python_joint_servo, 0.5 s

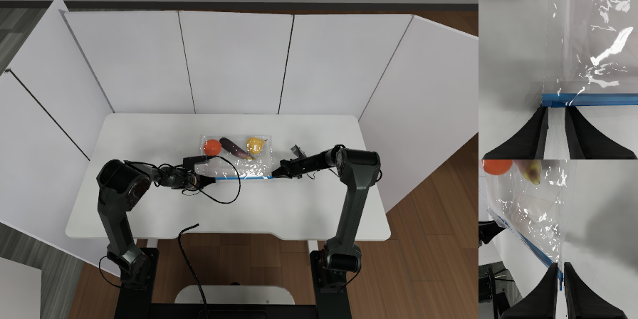R joints -7 128 -64 67 62 -63, 354 -158 39, 1 83 -56, 12 -56 -82, 4. L joints -28 108 -41 61 7 -93, 317 146 23, 40 -12 -91, 5 -99 15, 15. Camera -177 -16 979, 54 0 -84, 1 -100 0
right.servo_j([-0.130, 2.228, -1.123, 1.166, 1.085, -1.096])
right.gripper.move(0.004)
left.servo_j([-0.483, 1.891, -0.719, 1.057, 0.123, -1.615])
left.gripper.move(0.015)

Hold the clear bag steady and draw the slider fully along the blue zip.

right.servo_j([-0.132, 2.228, -1.123, 1.167, 1.085, -1.096])
right.gripper.move(0.000)
left.servo_j([-0.482, 1.891, -0.720, 1.036, 0.121, -1.592])
left.gripper.move(0.042)
